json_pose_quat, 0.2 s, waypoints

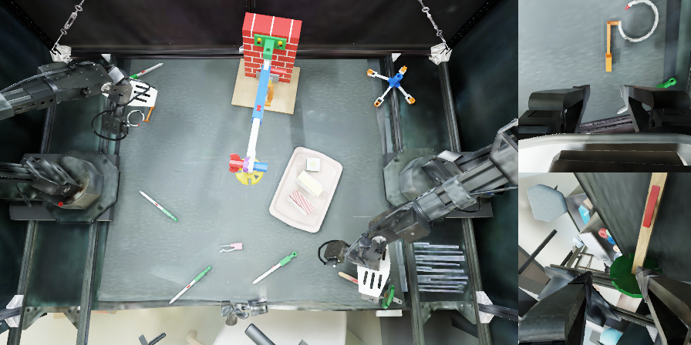R -275 -301 73, -62 -16 -77, 75 -43 -51, 35. L 246 292 85, 28 -6 -96, 29 96 2, 32. Camera -165 -10 877, 23 -1 -97, -1 -100 1
{"right": {"position": [-0.275, -0.301, 0.073], "rotation": [0.111, -0.781, -0.524, 0.321], "gripper": 0.035}, "left": {"position": [0.246, 0.292, 0.085], "rotation": [0.146, 0.144, 0.979, -0.010], "gripper": 0.032}}

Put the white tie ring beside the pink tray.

{"right": {"position": [-0.273, -0.308, 0.068], "rotation": [0.097, -0.780, -0.525, 0.326], "gripper": 0.036}, "left": {"position": [0.251, 0.298, 0.074], "rotation": [0.143, 0.139, 0.980, 0.000]}}
